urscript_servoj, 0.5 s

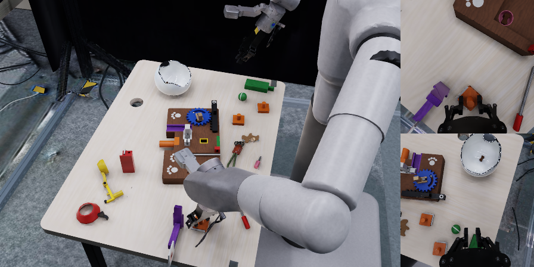R joints 21 86 -67 -124 82 20 -22, 310 -302 151, 47 17 -87, 34 -94 0, 16. L joints -40 68 86 -102 -58 39 -1, 306 280 30, 18 -18 -97, -71 -71 0, 29. Camera 167 853 984, 17 -67 -72, -97 -24 0
servoj([0.3595, 1.5040, -1.1687, -2.1556, 1.4236, 0.3539, -0.3870]) # right
rq_move(199) # right
servoj([-0.6897, 1.1919, 1.4984, -1.7794, -1.0114, 0.6809, -0.0223]) # left
rq_move(150) # left

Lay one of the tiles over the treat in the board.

rq_move(203) # right
servoj([-0.7011, 1.2045, 1.4904, -1.8061, -1.0269, 0.7063, -0.0207]) # left
rq_move(255) # left
